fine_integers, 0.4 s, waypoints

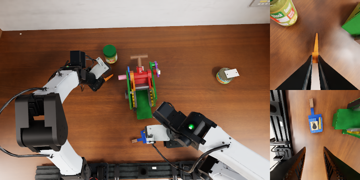R 140 -90 112, 5 11 -99, 100 7 6, 45. L 411 190 35, 28 -37 -88, -75 -66 4, 13. Camera 67 31 785, 36 0 -93, -2 -100 -1
13965,-9026,11241,-21126,-22710,-1803,4451,41120,19019,3457,25986,-11512,6155,1337

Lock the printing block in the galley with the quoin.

14601,-12663,16280,-22689,-21273,-2327,4584,41301,18478,16638,25722,-12115,7454,0
